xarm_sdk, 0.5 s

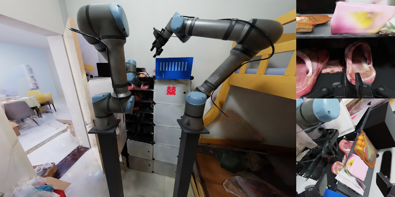R 356 -33 526, 48 57 -67, 67 26 70, 88. L 501 107 236, 95 -17 -27, -18 -98 0, 20. Camera -562 6 387, 95 0 -30, 0 -100 0
right.set_servo_cartesian([356.4, -33.1, 526.3, 133.7, -14.8, 126.4])
right.set_gripper_position(850)
left.set_servo_cartesian([500.6, 107.2, 235.6, -179.0, -74.0, -11.1])
left.set_gripper_position(194)

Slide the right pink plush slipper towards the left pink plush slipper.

right.set_servo_cartesian([356.5, -33.0, 526.2, 133.7, -14.8, 126.4])
right.set_gripper_position(847)
left.set_servo_cartesian([525.7, 98.4, 220.3, -178.9, -77.5, -9.3])
left.set_gripper_position(395)
